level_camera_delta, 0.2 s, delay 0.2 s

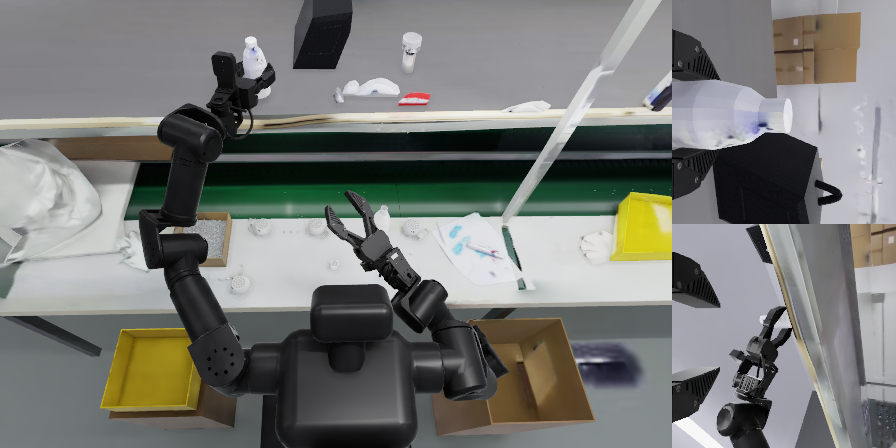R 23 806 563, -61 -43 67, -74 0 -67, 62. L -201 681 918, 15 21 97, 99 0 -16, 59. Camera 1263, 2 85 52, 100 -2 0

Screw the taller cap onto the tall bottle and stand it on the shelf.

R500500500500500500501 L501506514500500500459
